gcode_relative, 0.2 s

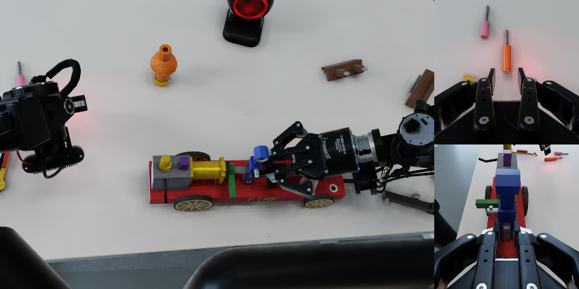R 313 -35 98, 1 87 -50, 100 0 1, 20. L 457 332 48, 50 10 -86, 21 -98 1, 35. Camera 3 197 883, 41 -18 -89, -9 -98 16

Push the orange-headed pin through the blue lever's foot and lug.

T1 G91 G1 X0.0 Y0.0 Z0.0 A0.0 B0.0 C0.0 S0.0
T2 G91 G1 X7.2 Y1.5 Z-13.5 A0.0 B0.0 C0.0 S34.8
